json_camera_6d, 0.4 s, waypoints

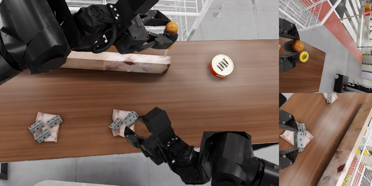R -15 88 891, -50 -28 82, 77 -57 28, 39. L 74 -149 737, 70 -15 69, 40 89 -22, 30. Camera 976, 14 -30 -94
{"right": {"position": [-0.015, 0.088, 0.891], "rotation": [-0.389, -0.770, -0.505, 0.772, -0.572, 0.276], "gripper": 0.039}, "left": {"position": [0.074, -0.149, 0.737], "rotation": [0.584, -0.435, -0.685, 0.404, 0.888, -0.219], "gripper": 0.030}}

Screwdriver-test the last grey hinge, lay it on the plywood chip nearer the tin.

{"right": {"position": [-0.034, 0.116, 0.907], "rotation": [-0.492, -0.719, -0.491, 0.674, -0.672, 0.308], "gripper": 0.028}, "left": {"position": [0.072, -0.148, 0.739], "rotation": [0.586, -0.437, -0.682, 0.406, 0.887, -0.220], "gripper": 0.015}}
